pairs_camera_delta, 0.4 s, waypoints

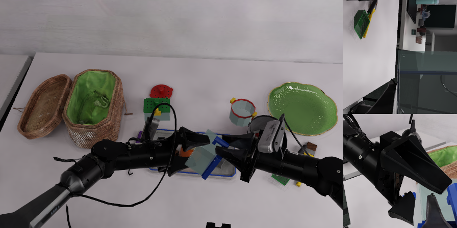R 119 70 742, -88 -24 40, 46 -59 66, 32. L 60 88 791, 92 -3 38, 29 -61 -74, 92. Camera 957, 0 -62 -78

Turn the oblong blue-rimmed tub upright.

R: position x=-1 y=-1 z=+0 rotation rx=+0.2 ry=+0.0 rz=+0.1 grip=-14 | L: position x=+0 y=+0 z=+0 rotation rx=+0.0 ry=-0.1 rz=+0.1 grip=-42
